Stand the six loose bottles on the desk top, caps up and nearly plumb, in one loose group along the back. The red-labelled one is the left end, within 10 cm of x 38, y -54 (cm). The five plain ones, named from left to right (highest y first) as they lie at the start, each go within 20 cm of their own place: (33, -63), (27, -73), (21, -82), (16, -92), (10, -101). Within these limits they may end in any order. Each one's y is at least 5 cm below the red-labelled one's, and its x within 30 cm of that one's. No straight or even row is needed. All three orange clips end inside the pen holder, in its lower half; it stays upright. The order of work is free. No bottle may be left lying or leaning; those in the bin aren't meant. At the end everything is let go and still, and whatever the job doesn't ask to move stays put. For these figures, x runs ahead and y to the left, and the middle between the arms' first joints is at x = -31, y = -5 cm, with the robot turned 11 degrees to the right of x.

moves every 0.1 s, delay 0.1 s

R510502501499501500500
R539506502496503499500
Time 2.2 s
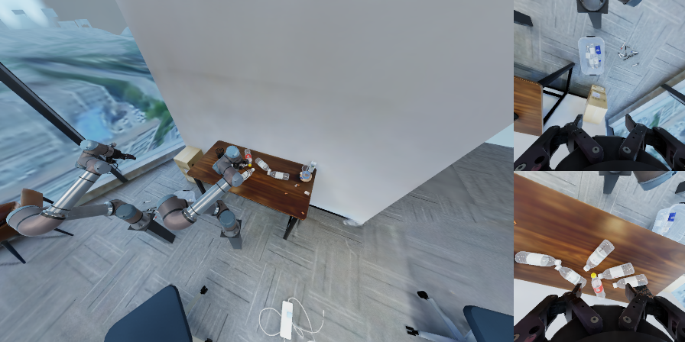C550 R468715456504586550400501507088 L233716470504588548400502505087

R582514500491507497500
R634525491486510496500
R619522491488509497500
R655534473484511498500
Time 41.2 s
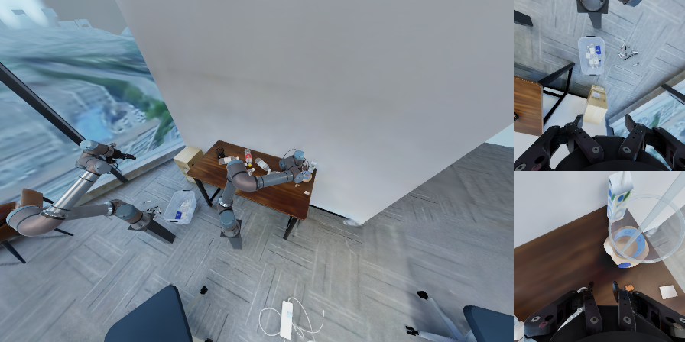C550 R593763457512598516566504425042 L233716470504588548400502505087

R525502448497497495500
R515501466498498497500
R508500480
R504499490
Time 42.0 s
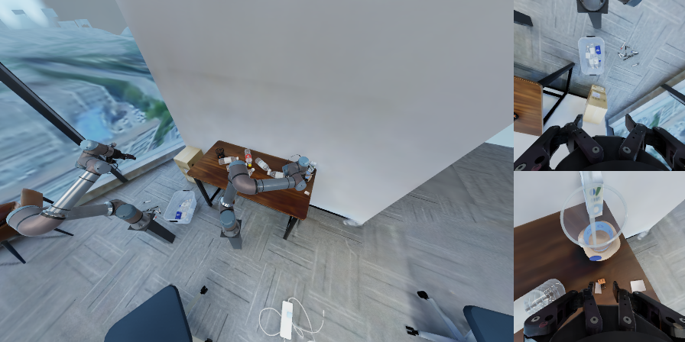C550 R599764446515598514568500426042 L233716470504588548400502505087

hold
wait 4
R500507502500494500500
R501513502500487500500
R501513502500487500500
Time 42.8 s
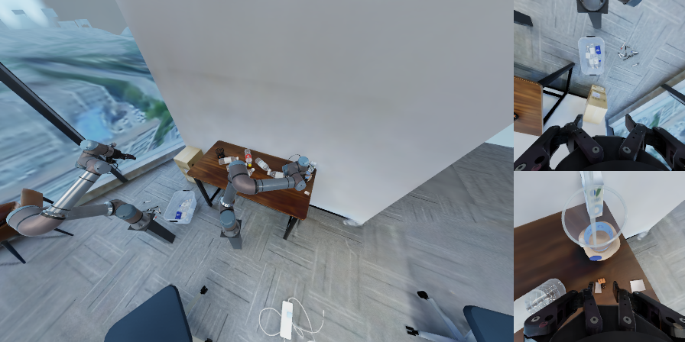C550 R598763447515598514569500428042 L233716470504588548400502505087

R501518502500483500500
R502520501500481500500
R501517501500484500500
R501519500500486500500
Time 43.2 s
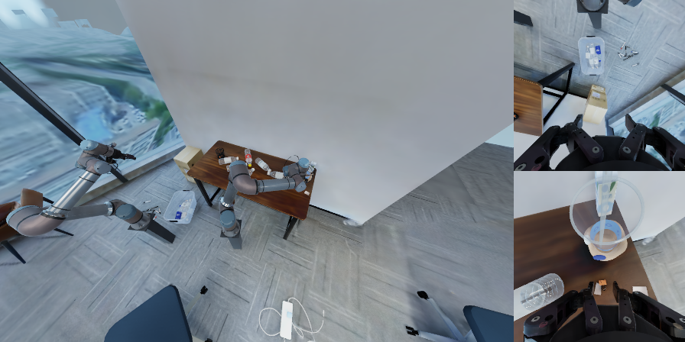C550 R599767447513598516579500439042 L233716470504588548400502505087

R501521500500489500500
R501522500500492500500
R501522500500495501500
R501521500500497501500
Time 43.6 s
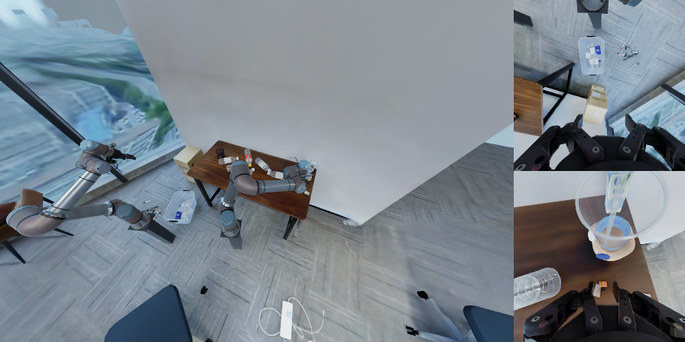C550 R599772447512598517584500446042 L233716470504588548400502505087

R501518499
R501516499
R500513499
R500511499
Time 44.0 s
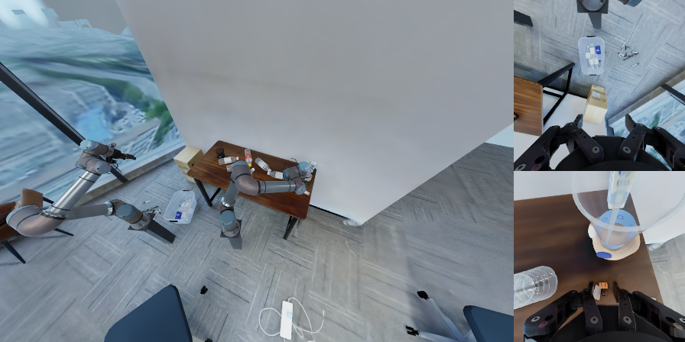C550 R599775447511598518585500447042 L233716470504588548400502505087

R500509499
R500507499
R501505499500500500460
R501504499500500500460
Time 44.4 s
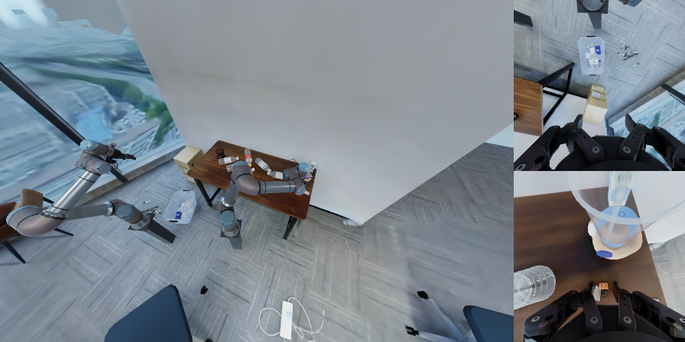C550 R599777447511598518585500447042 L233716470504588548400502505087

R501503499500500500460
R500502499
R500502500500500500473
R500501500500500500483
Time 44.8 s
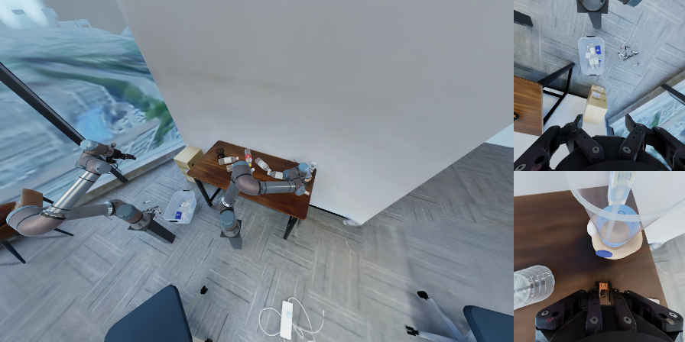C550 R599777447511598518585500447018 L233716470504588548400502505087

R500501500500500500483
R499501500500500500483
hold
hold
hold
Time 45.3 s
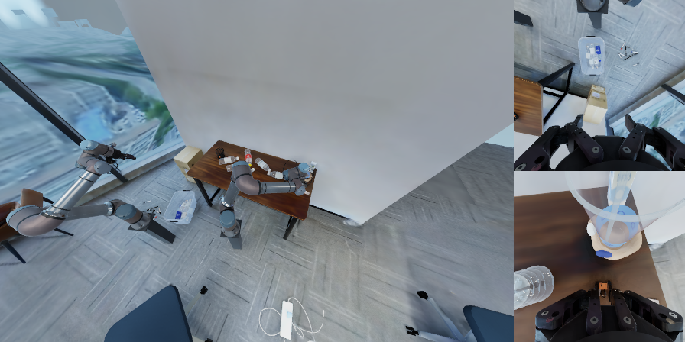C550 R599777447512598518585500447018 L233716470504588548400502505087

hold
R499486500
R499470500
R496456505
R495444511
R489439523
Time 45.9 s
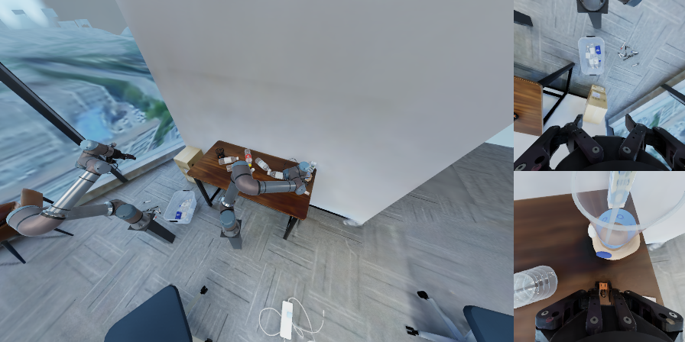C550 R599771448511598518585500447018 L233716470504588548400502505087

R483438532
R479437539
R477437544
R481451535
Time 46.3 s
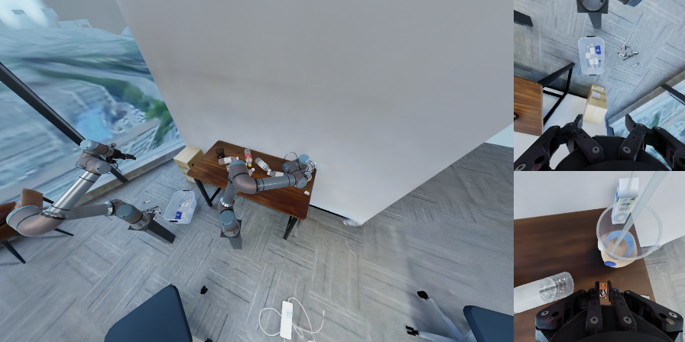C550 R595758455511598518585500447018 L233716470504588548400502505087

R487465524
R492478514
R496487507
R498491504
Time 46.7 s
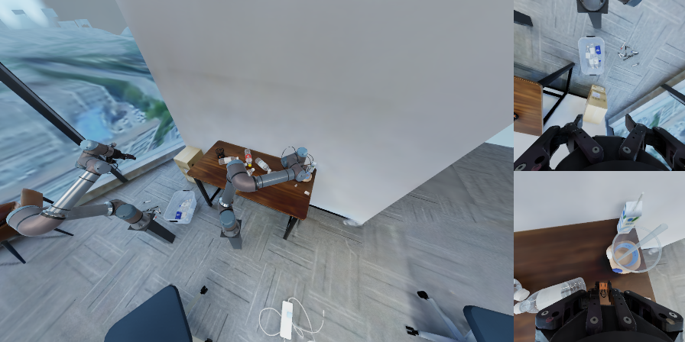C550 R592750461511598518585500447018 L233716470504588548400502505087

R498493502
R499495501
R499497500
hold
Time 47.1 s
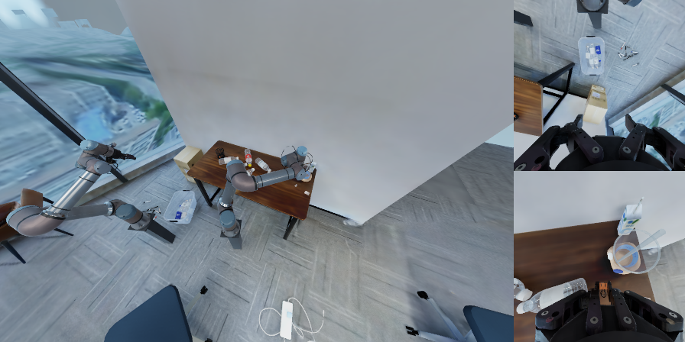C550 R591749461511598518585500447018 L233716470504588548400502505087

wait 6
R499501502
R496501507499501501490
R490501516
R482502527498503502490
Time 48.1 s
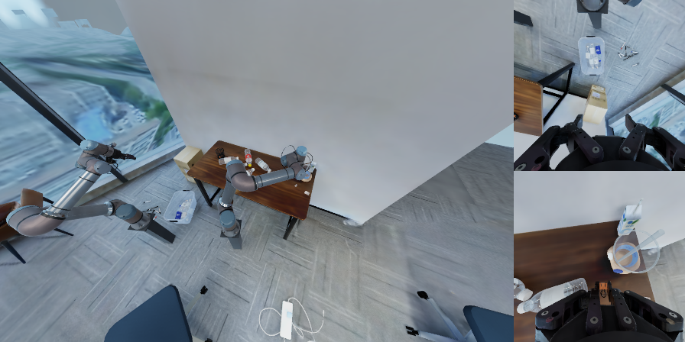C550 R590749463511598517584500446018 L233716470504588548400502505087

R474503538497505502490
R465503549496507503490
R456504559495509503490
R447504568495510502490
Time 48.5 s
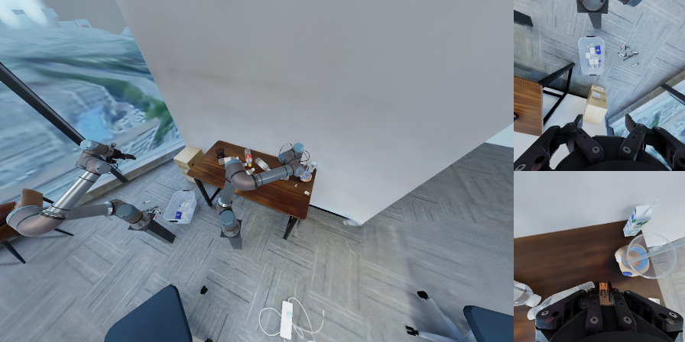C550 R583749473510599514581500442018 L233716470504588548400502505087

R437505575494511502490
R427505581494512501490
R417505585494514500490
R407504588493515498490
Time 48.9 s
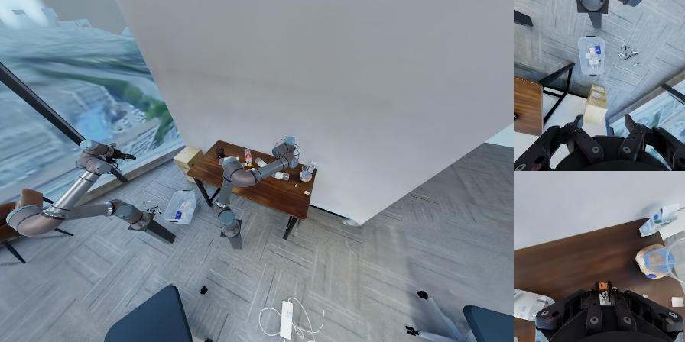C550 R569750489510599509576498435018 L233716470504588548400502505087

R426503567495511498490
R418503568495512497490
R410503568495512496490
R394502573495514495490
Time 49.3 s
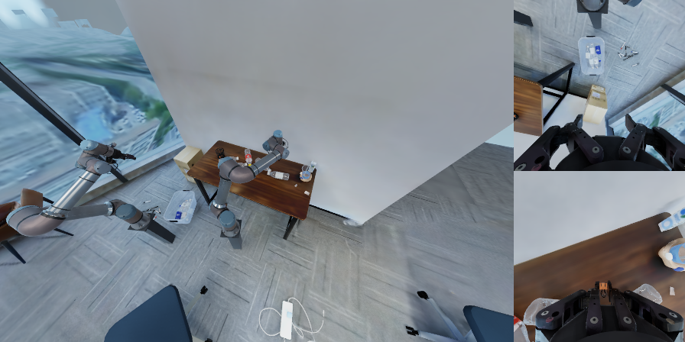C550 R549751507512599503569494428018 L233716470504588548400502505087

R413502558497511495490
R403501558497512494490
R394501557498513492490
R378501559499514491490
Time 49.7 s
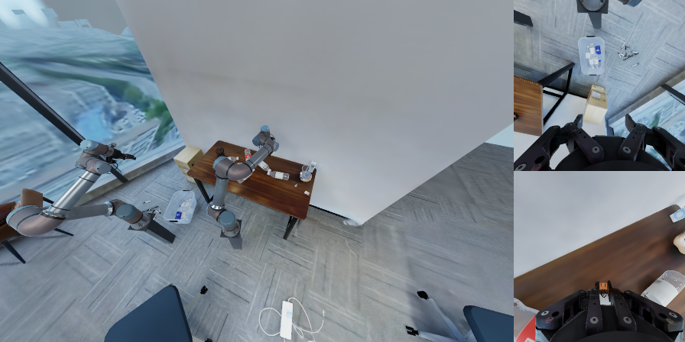C550 R526752522517599498561488421018 L233716470504588548400502505087

R401500546499511492490
R392500544501512491490
R384499541502512490490
R370499539504513489490
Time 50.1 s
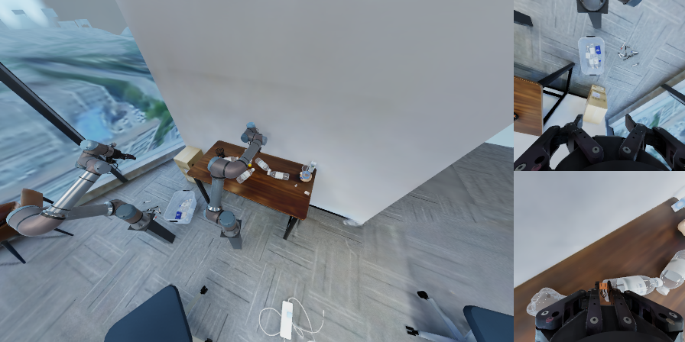C550 R495752535525597496550484415018 L233716470504588548400502505087

R395499530503510491490
R389498526504510490490
R385498522506510490490
R374497519508511489490
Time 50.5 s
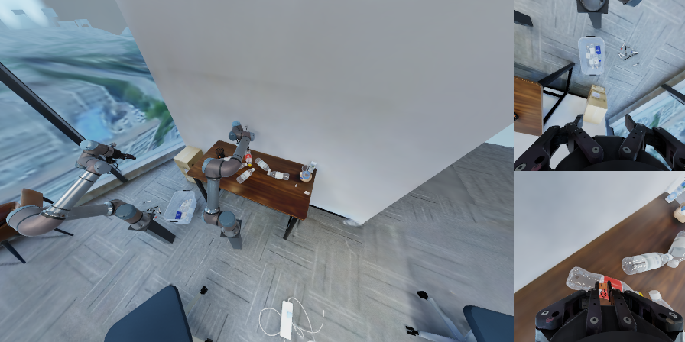C550 R472751541532595496542483411018 L233716470504588548400502505087

R400498514507508491490
R397497510508508491490
R396497505509508491490
R390496502510508491490
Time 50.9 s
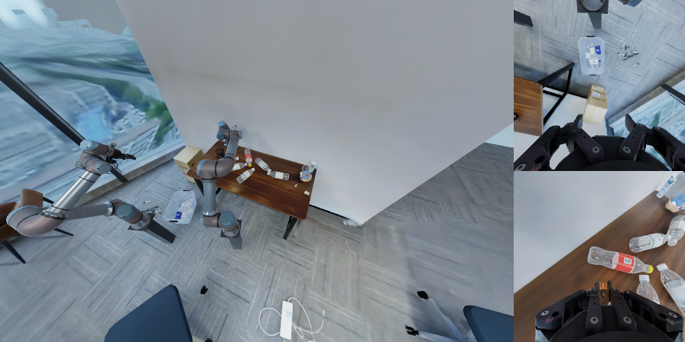C550 R442750544540592501533486406018 L233716470504588548400502505087

R388496498511508491490
R392496495511507492490
R401496492511506493490
R412496491510505494490
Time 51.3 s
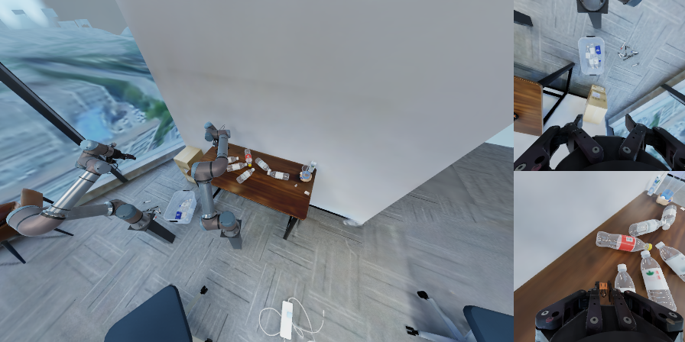C550 R417749543546588506526493404018 L233716470504588548400502505087

R426497491509504495490
R441497492508503496490
R457498494506503497490
R472499496504502498490
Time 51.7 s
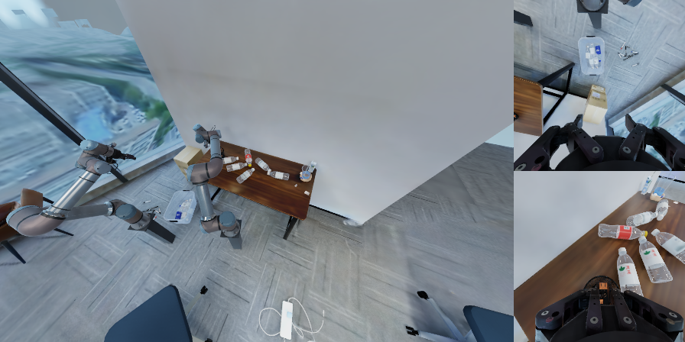C550 R403749541549586510523498403018 L233716470504588548400502505087

R484500497
R491500499
R495500499
R497500500
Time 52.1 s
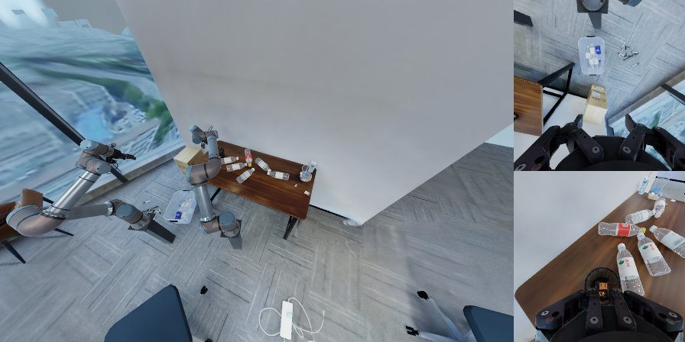C550 R399748540550586511522500402018 L233716470504588548400502505087

hold
hold
hold
hold
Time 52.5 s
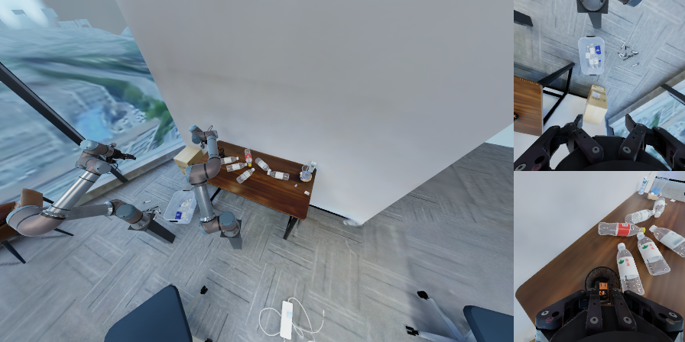C550 R398748540550586511522500402018 L233716470504588548400502505087

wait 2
R504506501
R506511501
R509516502
R512519502
R511516501
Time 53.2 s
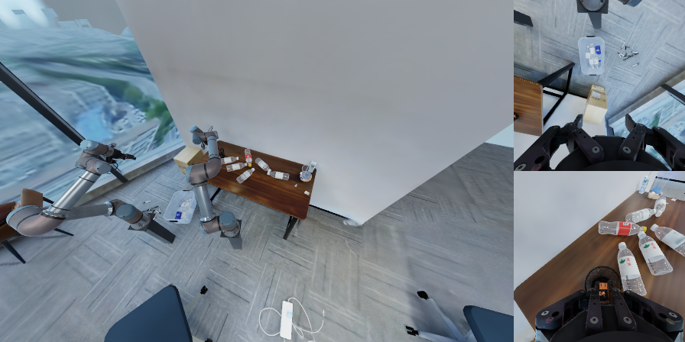C550 R400752541550586511522500402018 L233716470504588548400502505087

R511515501
R512516502
R512517502
R513518502
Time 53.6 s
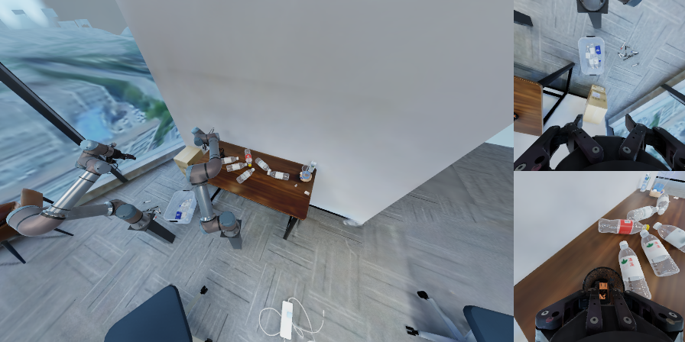C550 R402756541550586511522500402018 L233716470504588548400502505087

R513518502
R511515501
R509511501
R506506500500500500514
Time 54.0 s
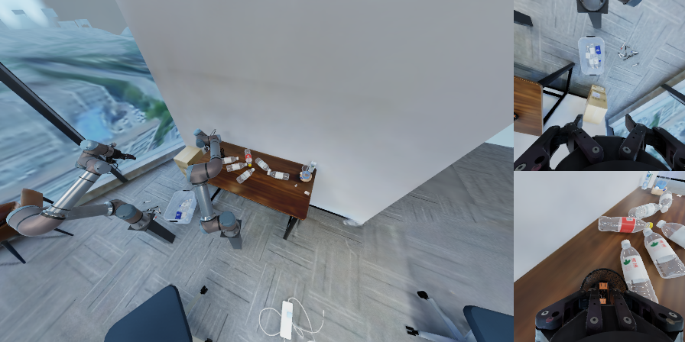C550 R405760542550586511522500402018 L233716470504588548400502505087

R504503500500500500514
R502500500500500500514
R502499500500500500514
R501499500500500500507
